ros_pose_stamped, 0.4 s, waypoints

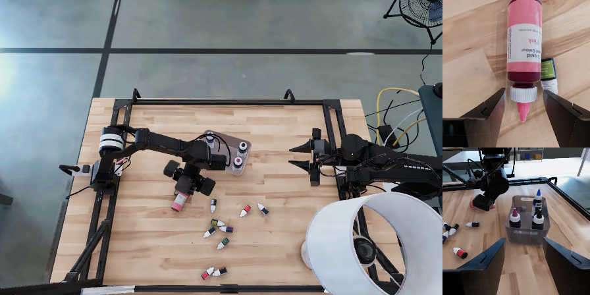R 45 -210 189, 17 93 -34, 98 -18 0, 37. L -18 160 29, -25 26 -93, 42 90 13, 38. Camera -293 31 1006, 41 0 -91, 0 -100 0
right_pose: {position: {x: 0.0450, y: -0.2103, z: 0.1890}, orientation: {x: -0.628, y: -0.524, z: -0.441, w: 0.370}}
right_gripper: {position: 0.0372}
left_pose: {position: {x: -0.0177, y: 0.1597, z: 0.0290}, orientation: {x: -0.201, y: -0.963, z: -0.101, w: 0.151}}
left_gripper: {position: 0.0378}

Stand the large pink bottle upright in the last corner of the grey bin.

right_pose: {position: {x: 0.0450, y: -0.2103, z: 0.1892}, orientation: {x: -0.628, y: -0.523, z: -0.441, w: 0.370}}
right_gripper: {position: 0.0376}
left_pose: {position: {x: -0.0186, y: 0.1601, z: 0.0255}, orientation: {x: -0.201, y: -0.962, z: -0.102, w: 0.151}}
left_gripper: {position: 0.0136}
